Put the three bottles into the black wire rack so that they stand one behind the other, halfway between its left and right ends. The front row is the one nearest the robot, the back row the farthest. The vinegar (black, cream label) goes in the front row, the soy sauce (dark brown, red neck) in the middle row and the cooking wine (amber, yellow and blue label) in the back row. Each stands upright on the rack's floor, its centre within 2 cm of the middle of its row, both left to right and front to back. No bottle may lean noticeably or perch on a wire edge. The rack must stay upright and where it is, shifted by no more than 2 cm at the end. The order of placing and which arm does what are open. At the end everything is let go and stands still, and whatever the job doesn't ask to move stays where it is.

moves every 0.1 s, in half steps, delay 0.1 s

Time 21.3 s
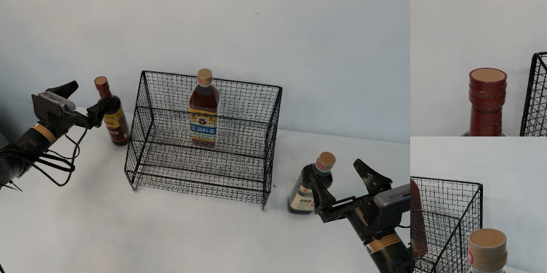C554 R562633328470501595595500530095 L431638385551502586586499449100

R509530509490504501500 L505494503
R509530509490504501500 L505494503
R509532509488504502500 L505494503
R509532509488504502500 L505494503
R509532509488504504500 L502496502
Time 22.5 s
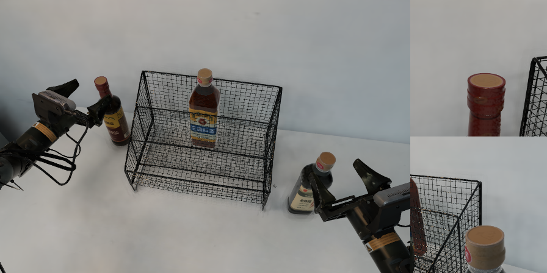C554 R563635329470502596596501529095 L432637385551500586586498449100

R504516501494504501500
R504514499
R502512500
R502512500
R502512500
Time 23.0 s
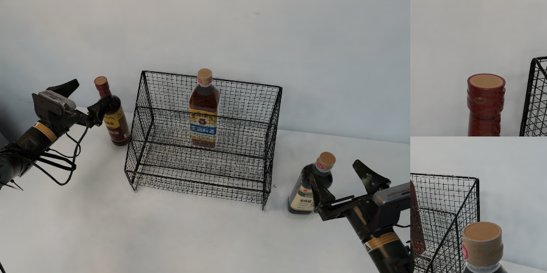C554 R563636329472503596596502528095 L432637386551500586586498449100

R502512500
R502512500
R502512500
R504512499
R502512500 L518502524504500497460
R502510500 L537504547507500495460
R502510500 L547504562511498494460
R502508500 L532504542508498497460
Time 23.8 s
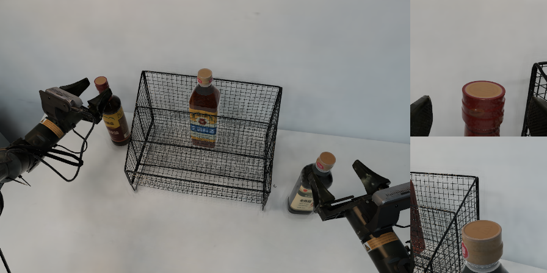C554 R563636329472504596596502528095 L436638390551497586586498448059

R502508500 L511502521502498500460
R502510500 L499502506500498500466
R502508500 L496502503498498500471
R502508498 L498502502498498502471
R502508498 L498504502498498502471
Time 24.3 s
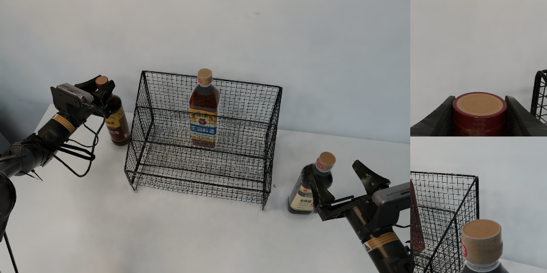C554 R563636329472504596596502528095 L438638394551493586586499449031

R502508500 L499456496510500499490
R500506500 L501408492521502495490
R502506500 L500376488525502492490
R502506500 L502344484529504492490
R502506500 L505350481529504494490
R502506500 L509356479533506493490
R502506500 L508346471533508493490
R502506500 L508356471531508494490
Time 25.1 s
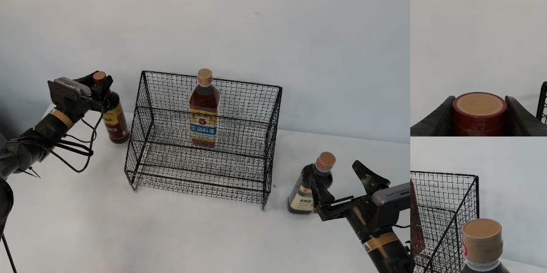C554 R563636329472504596596502528095 L438635395549496587587497451031

R502506500 L509344466531508494490
R502506500 L508352469534508495490
R500506500 L505344463532508495490
R500506500 L503354465531508494490
R500506500 L502346459531508494490
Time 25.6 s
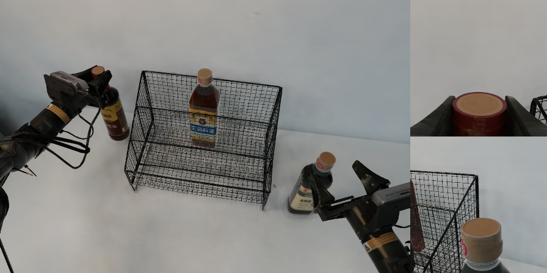C554 R563636329472504596596502528095 L438629394551495586586497449031

R502504500 L503356463531508494490
R502504498 L504348457530508496490
L503356461530506496490
L503350453530506496490
L502360459529506494490
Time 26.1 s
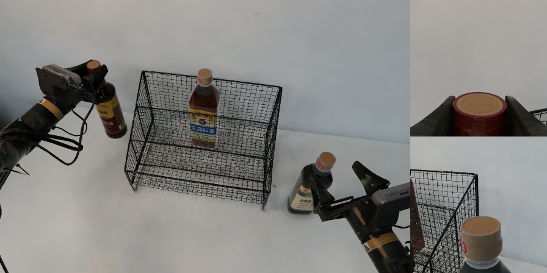C554 R563637329472505596596503528095 L438623391552495585585497448031

L503352451529508494490
L504362455529508494490
L503352449528508496490
L504360455528506496490
L505350447528508496490
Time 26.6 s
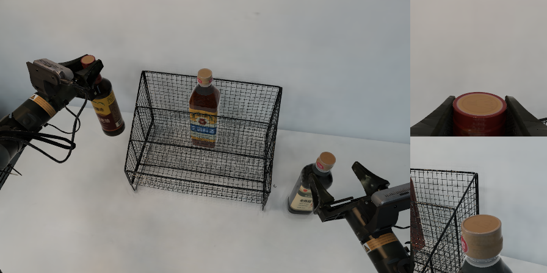C554 R563637329472505596596503528095 L438617388553495585585497447031

L503362451527506494490
L504356445527508494490
L505366451527506494490
L506356443526508496490
L507366449526506496490
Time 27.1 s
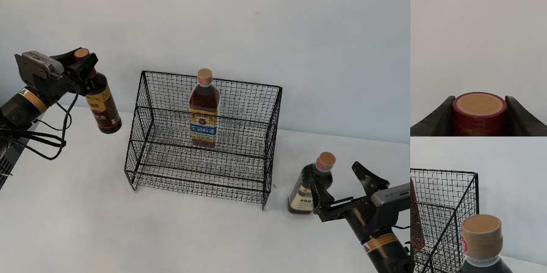C554 R563637329472505596596503528095 L437609385555494584584497445031

L508356440526506496490
L507368447526506496490
L509360438523506495490
L512350428523508495490
L511362436523506495490
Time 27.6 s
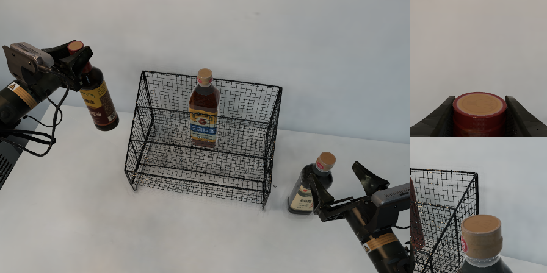C554 R563637329472505596596503528095 L438601380557493582582497443031

L520358428523508495490
L529354423524508497490
L525370432522508497490
L536368428521508495490
L552368422521508495490
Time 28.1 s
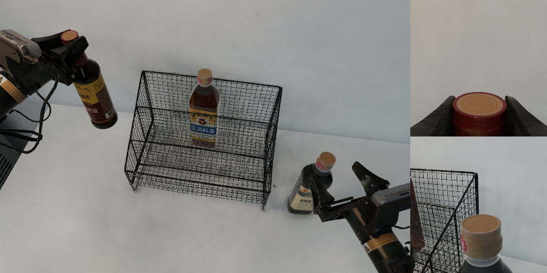C554 R563637329472505596596503528095 L441591374560492580580497440031

L543382433520508495490
L557388433519508493490
L567394434519508493490
L566402438519506493490
L572408441519508491490
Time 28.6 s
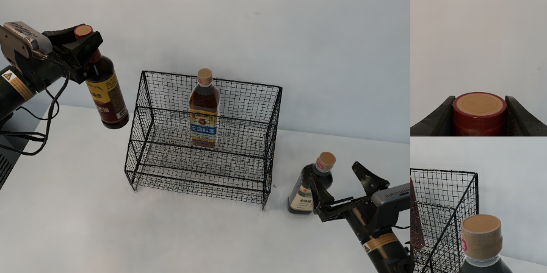C554 R563637329472505596596503528095 L452584368564493576576498436031

L575414445517508492490
L577418447517506492490
L550416453519502491490
L548418455519502489490
L556418456521504489490
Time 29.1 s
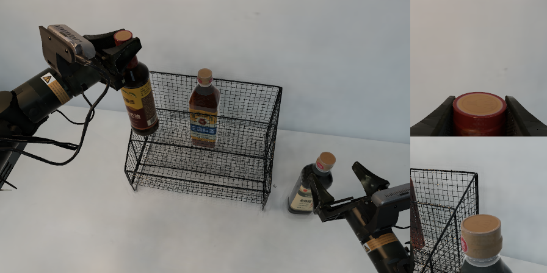C554 R563637329472505596596503528095 L468585364569494572572498430031

L567420458519504489490
L549422461516504488490
L552424466516504488490
L558424468518504487490
L564422469519504489490
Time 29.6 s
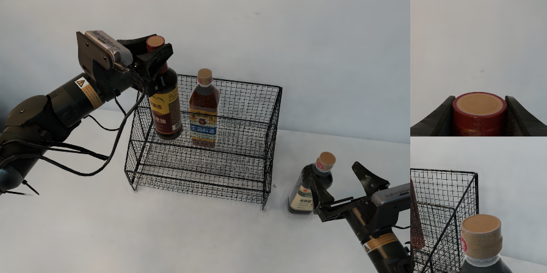C554 R563637329472505596596503528095 L484586362572494569569498428031

L568422470518506487490
L568420470518508485490
L554420482520508485490
L539420492520506485490
L516428498520504485490
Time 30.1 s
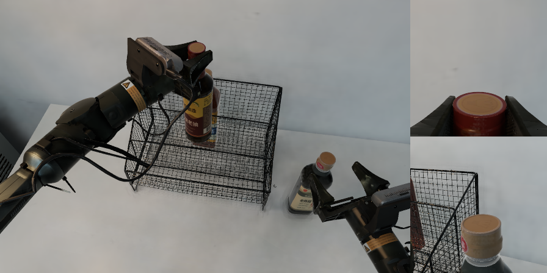C554 R563637329472505596596503528095 L500590362575494566566498425031

L500436498522504485490
L492444487524504482490
L492446475526506482490
L492458469525506480490
L490468469527506480490
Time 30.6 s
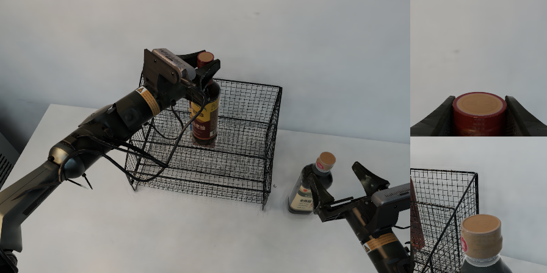C554 R563637329472505596596503528095 L503601368574495567567498426031

L490474469527506480490
L490476471529504480490
L490452471529504478490
L492440473531504477490
L494434473533506475490
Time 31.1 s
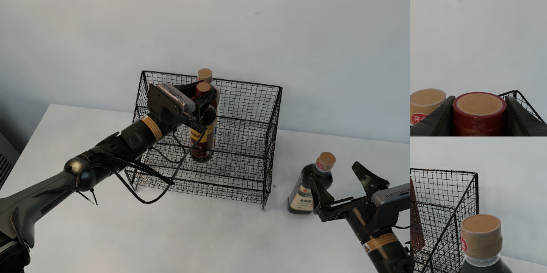C554 R563637329472505596596503528095 L502620368573498568568498427031

L498428474531506475490
L499426476527506478490
L499434480522504483490
L500438484520504485490
L500444486516504488490
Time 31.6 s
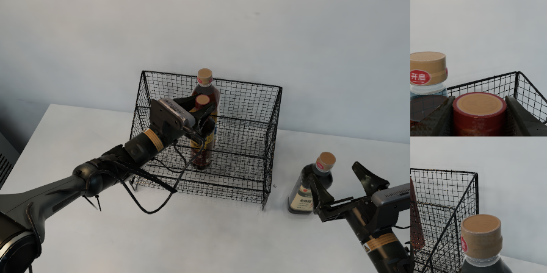C554 R563637329472505596596503528095 L502628367573497568568498427031

L500456488513504490490
L501464490511504492490
L499472490509504495490
L499478492507502495490
L499482492506502497490
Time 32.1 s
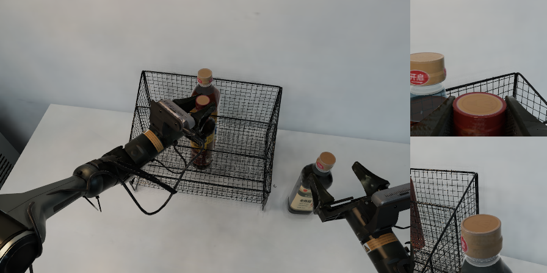C554 R563637329472505596596503528095 L502628367573496568568499427031

L499488494
L499494494504502497490
L499498496502502500490
L497502496
hold
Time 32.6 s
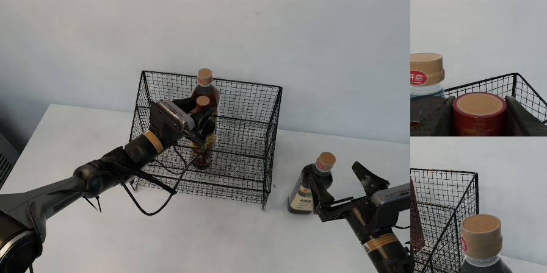C554 R563637329472505596596503528095 L502628367574495568568499426031

hold
hold
hold
hold
hold
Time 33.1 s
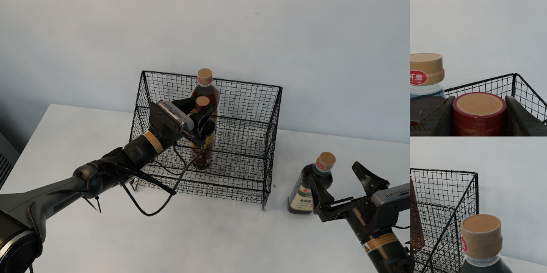C554 R563637329472505596596503528095 L502628366574494567567499426031

hold
hold
R490502530506498499460 L500500500500500502537
R482504559514498498460 L500500500500500500537
R478500572518498497460 L500500500500500500529
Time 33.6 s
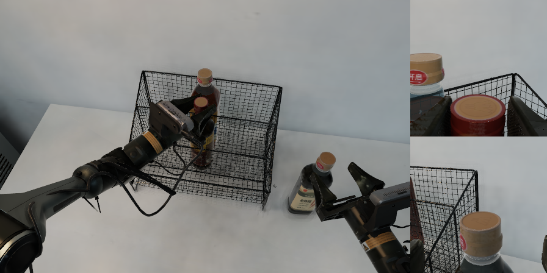C554 R563638329472506596596503528081 L502628366574494567567499426037

R487490550518500499460 L500500500500500500509
R495484525512502500460
R497486510508500501467
R499486506506500501467
R501486506506500501467 L478498485
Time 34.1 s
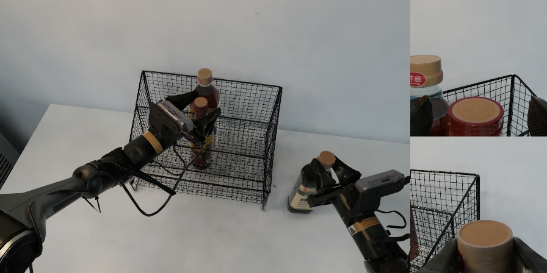C554 R560640338471501596596501529034 L502628366574493567567500426066

R499486506506500499490 L455496468498498500500
R499468506512500500490 L437488454500494500500
R499452504516500502490 L428478450501492496500
R499438504520498501490 L428478452501492496500
R499418504522498501490 L425478454503488495500
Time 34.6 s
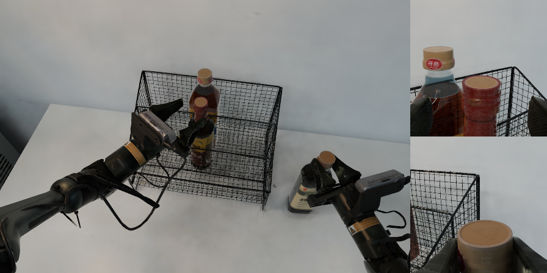C554 R560640338471501596596501529034 L492627359573495569569499427066

R496400503523498503490 L421478459503484495500
R494382501527498502490 L421478459504484497500
R489362492529498504490 L418476465504478497500
R483352482529500504490 L415474470504474497500
R481352478527502504490 L415478474504472497500
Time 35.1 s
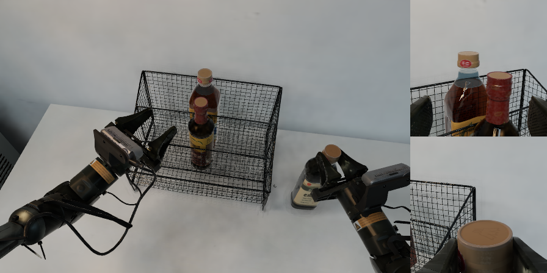C554 R561634338473502596596500527034 L478624350566492574575500433066

R476354471527504504490 L417482482502470498500
R475354463529506504490 L419486487500468500500
R474352457529508506490 L422486491500468500500
R472348458531510506490 L416486490500466498500
R471346456531512504490 L411488488498464498500
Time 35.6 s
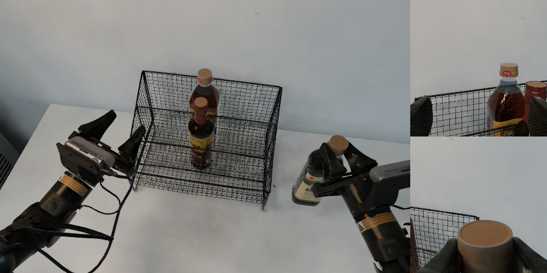C554 R557618332479498598598499521034 L461618345550488586587502450066

R476360461531508504490 L426492490496468499500
R481370466529510504490 L434496491496472499500
R481374468529512504490 L436498489493474497500
R478380473527512502490 L454502492493482497500
R481384477525514505490 L475504495494490499500
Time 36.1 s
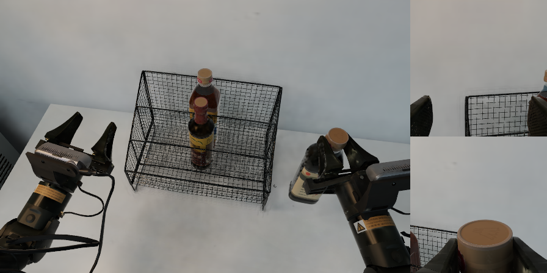C554 R551606327486497599599498514034 L448615343532487594595501468066

R471388484523512505490 L488506500496494499500
R464394489521512503490 L492508499
R458402500519512503490 L494506499
R453412511517512504490 L496506499
R452424515515510504490 L498504498
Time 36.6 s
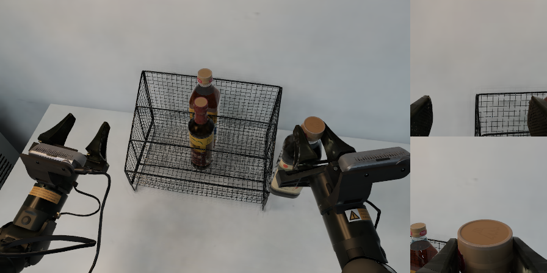C554 R538598327486495599599497514034 L445615343528488595596501472066

R446432520515506504490 L498504498
R443436522513504504490 L500504498
R439438525513502504490 L500504498
R462440514515504504490 L500504498
R462442516515502504490 L500504498
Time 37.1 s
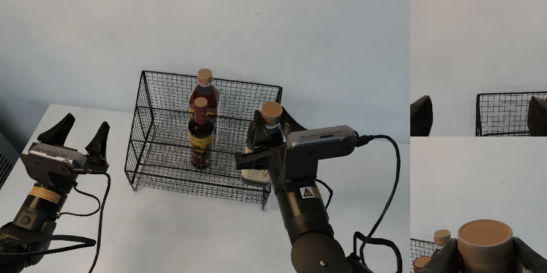C554 R524597333485497599599497515034 L445615343528488595596501472066

R454442519515502504490 L500504498
R443442524515500506490 L500504498
R460440516515502506490
R460442516515500506490
R454442519515500506490
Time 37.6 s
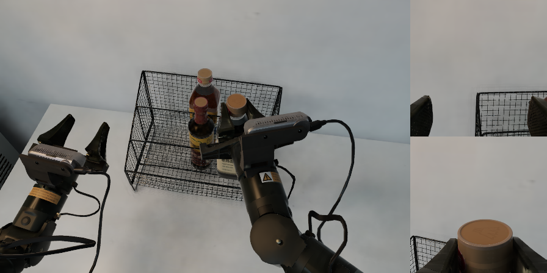C554 R510599339481499598598496519034 L445615343528488595596500472066

R452440521515500506490
R447442524515500506490
R447444526513498506490
R462446530515500508490
R475450534515500508490
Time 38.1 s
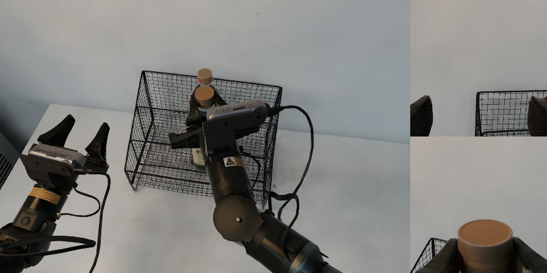C554 R497601346478500598598496522034 L445615343528489595596500472066

R492462527515500508490
R505468523517502508490
R514474512519502507490
R517480504519504507490
R518492497521504505490
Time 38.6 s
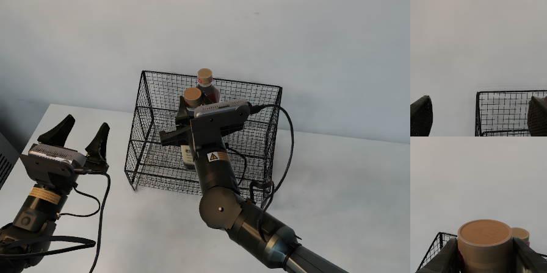C554 R492608351476501597597498524034 L445615343528489595596500472066

R518500497523506505490
R518502495523506507490
R515494494523506509490
R515468494525506509490
R514456496523506509490
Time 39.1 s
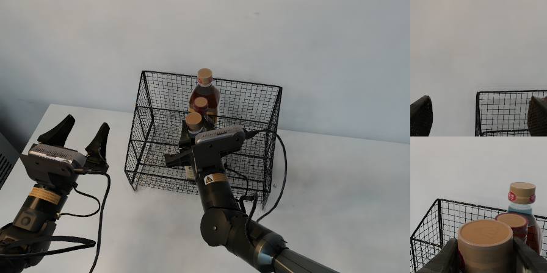C554 R493626351475503597597496525033 L445615343528489595596500472066

R512448498523506509490
R510440499524506511490
R510442499521504509490
R508444499519504507490
R506448499517504506490
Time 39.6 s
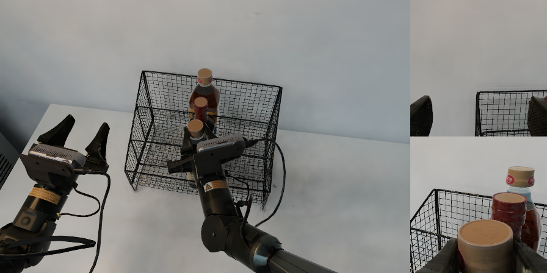C554 R493631351476502597597496524033 L445615343528489595596500472066

R506454499515504506490
R506458499515504506490
R504464499513502504490
R504470499510502503490
R502468500510502503490
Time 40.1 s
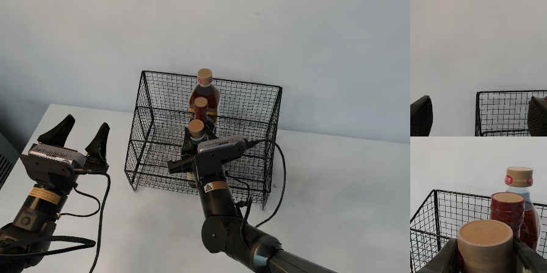C554 R494631351476502597597497524033 L445615343528489595596500472066

R502468502510502503490
R502468502510502503490
R502468500510502503490
R502468500510502503490
R502468502510502503490
R502468502510502503490
R502468500510502503490
R502468500510502503490
R502468502510502503490
R502468502510502503490
R502468500510502503490
R502468500510502503490
R502468502510502503490
R502468502510502503490
R502468500510502503490
R502468500510502503490
R502468500510502503490
R502468502510502503490
R502468502510502503490
R502470500510502503490
R502470500510502503490
R502470502510502503490
R502470500510502503490
R502470500510502503490
R502470500510502503490
R502470500510502503533
R502470500510502503533
R502472500508502503526
R498492498500498502507
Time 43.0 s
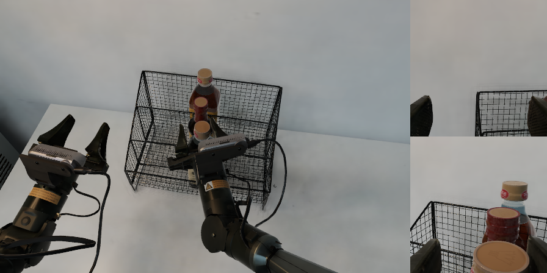C554 R494627351478497597597496522059 L445615343528489595596500472066

R496508499
R496514499
R496516499494498499500
R503514475494498501500
R509510450494498501500
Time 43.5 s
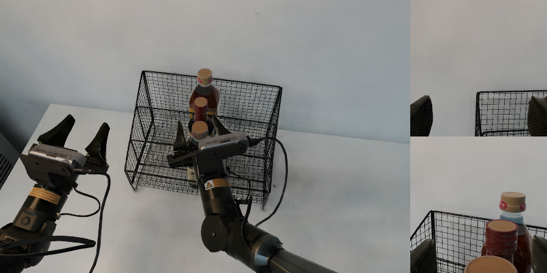C554 R494624351478494597597496522065 L445615343528489595596500472066

R520508430492498503500
R529508423490498503500
R528512439490500503500
R534510453492500501500
R537510462492500499500
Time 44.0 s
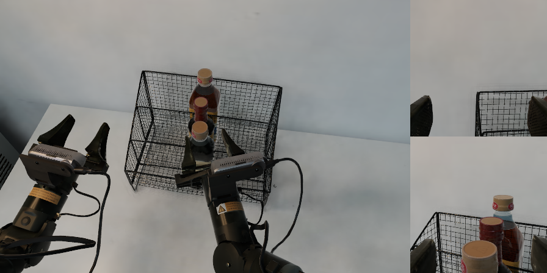C554 R499621338477492597597499523065 L445615343528489595596500472066

R538512466492500497500
R532514471492500497500
R520520481492500497500
R514522486490498497500
R512522486489498495500
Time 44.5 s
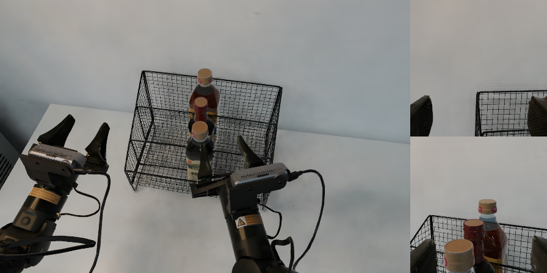C554 R506617332478491597598499522065 L445615343528489595596500472066

R512522486489498495500
R510526488489498495500
R508528489489498495500
R508530489487498496500
R508528489487498496500
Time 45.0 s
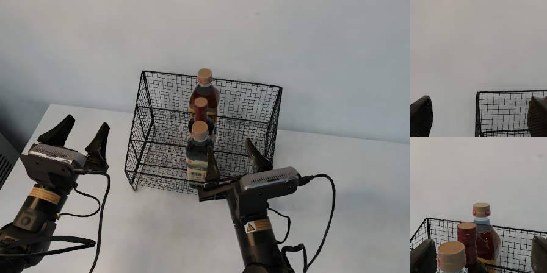C554 R509616330479490597598499521065 L445615343528489595596500472066

R503530492487496496500
R497532496489496495500
R494534499489496495500
R494532499489496495500
R494532499489496495500
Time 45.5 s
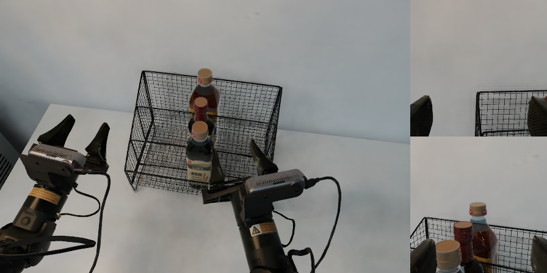C554 R511615328479491597598499521065 L445615343528489595596500472066

R494532499490496497500
R494532499490496497500
R494530499490496497500
R494530499489496495500
R494530499489496495500
R494530499490496497500
R494530499490496497500
R494530499490496497500
R494530499490496497500
R494530499489496495500
R494530499489496495500
R494530499490496497500
R494530499490496497500
R494530499490496497500
R494530499490496497500
R494530499490496497500
R494524499492498497500
R496516501493498497500
R498510500
R498508500
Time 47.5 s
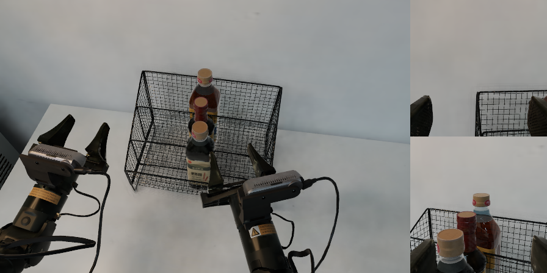C554 R510618328477494597597499523065 L445615343528489595596500472066

R500506502
R502506502
R502506502
R502506502
R502506502
R502506502
R500504502
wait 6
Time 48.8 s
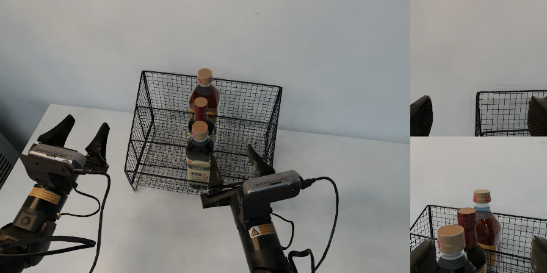C554 R510619328477496597597499523065 L445615343528489595596500472066

done
